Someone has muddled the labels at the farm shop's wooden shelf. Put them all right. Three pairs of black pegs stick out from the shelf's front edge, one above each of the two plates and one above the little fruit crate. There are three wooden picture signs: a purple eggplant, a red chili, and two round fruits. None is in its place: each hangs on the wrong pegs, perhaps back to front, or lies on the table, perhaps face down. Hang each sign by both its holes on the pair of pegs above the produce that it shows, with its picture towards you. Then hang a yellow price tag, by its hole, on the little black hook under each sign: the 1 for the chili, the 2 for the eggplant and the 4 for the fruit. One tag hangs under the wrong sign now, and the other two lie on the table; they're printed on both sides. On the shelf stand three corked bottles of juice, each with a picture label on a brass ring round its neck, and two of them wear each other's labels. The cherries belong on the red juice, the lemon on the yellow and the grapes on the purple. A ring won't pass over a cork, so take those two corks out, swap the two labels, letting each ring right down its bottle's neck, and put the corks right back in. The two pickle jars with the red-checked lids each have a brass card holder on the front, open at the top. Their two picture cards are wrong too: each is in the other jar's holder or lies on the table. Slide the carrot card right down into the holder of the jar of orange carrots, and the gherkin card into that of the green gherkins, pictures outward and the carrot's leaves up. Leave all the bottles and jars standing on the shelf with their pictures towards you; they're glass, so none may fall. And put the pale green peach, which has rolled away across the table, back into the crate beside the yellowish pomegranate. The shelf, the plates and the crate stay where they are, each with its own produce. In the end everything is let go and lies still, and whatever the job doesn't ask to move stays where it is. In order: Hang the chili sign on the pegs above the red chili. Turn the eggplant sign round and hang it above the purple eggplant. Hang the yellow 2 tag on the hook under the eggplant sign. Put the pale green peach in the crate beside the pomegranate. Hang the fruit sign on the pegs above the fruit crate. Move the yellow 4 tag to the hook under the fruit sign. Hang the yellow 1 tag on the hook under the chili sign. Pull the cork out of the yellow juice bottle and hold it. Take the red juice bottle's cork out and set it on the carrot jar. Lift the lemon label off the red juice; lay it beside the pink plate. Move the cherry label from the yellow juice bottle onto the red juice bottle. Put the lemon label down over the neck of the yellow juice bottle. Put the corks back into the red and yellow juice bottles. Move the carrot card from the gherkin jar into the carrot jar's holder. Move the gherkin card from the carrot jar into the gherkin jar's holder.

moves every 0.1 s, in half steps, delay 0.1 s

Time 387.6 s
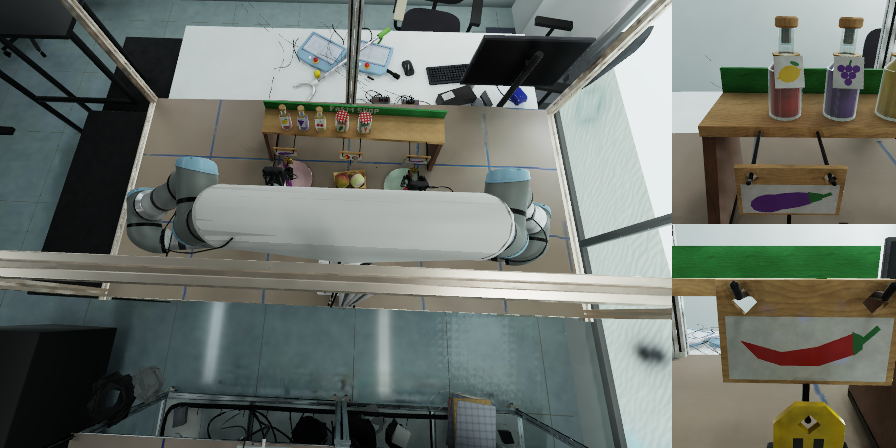C573 R598854426507525596600499493044 L431822423506539592600499494062

R499496484
R499496482
R497496480
R497494478
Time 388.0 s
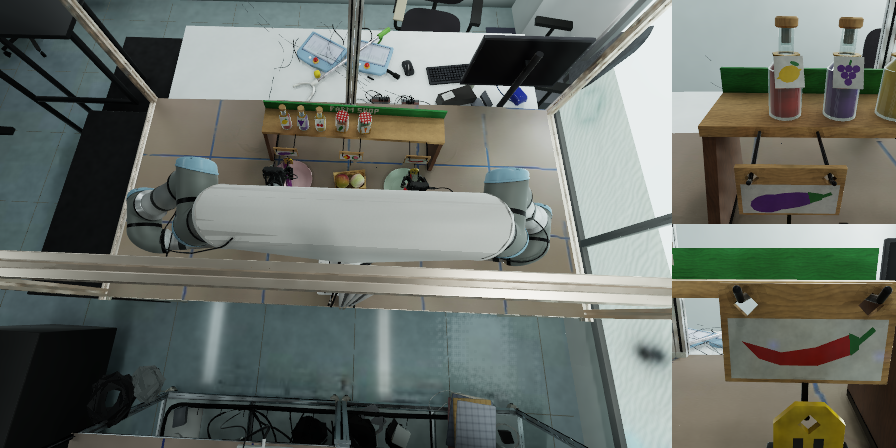C573 R598854424507525596600499493044 L431822423506539592600499494062

R497494478
R497494478
R499486482
R499478488
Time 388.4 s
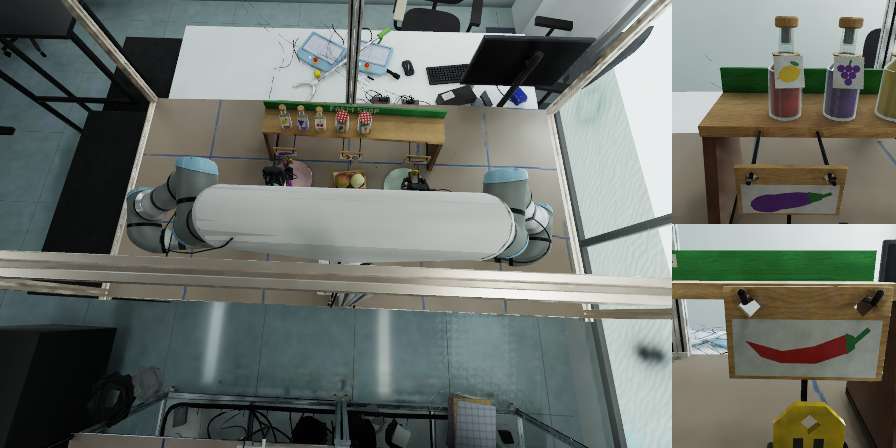C573 R598853422507525596600499493044 L431822423506539592600499494062

R500470492
R500464496
R498460498
R498458498
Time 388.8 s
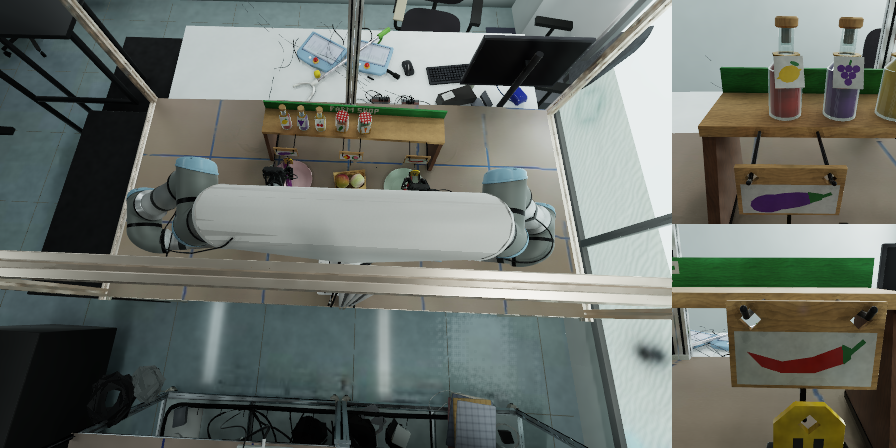C573 R598850421507525596600499493044 L431822423506539592600499494062

R500458500
R500458500
R500458500
R500458500
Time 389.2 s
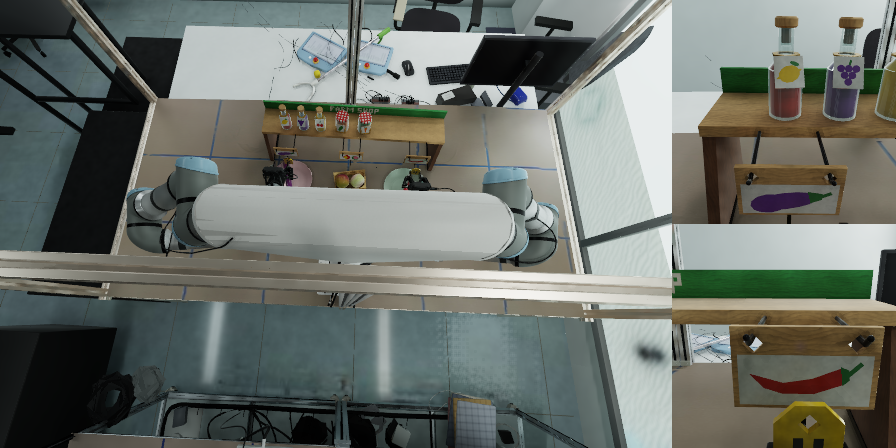C573 R598845421507525596600499493044 L431822423506539592600499494062

R500468502
R500478502
R500488502
R502494502
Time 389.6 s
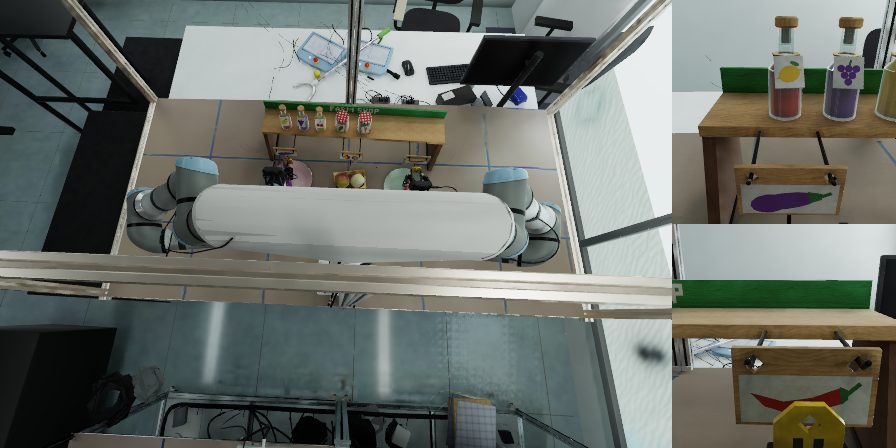C573 R597841421507525596600499493044 L431822423506539592600499494062

R502496500
hold
hold
hold
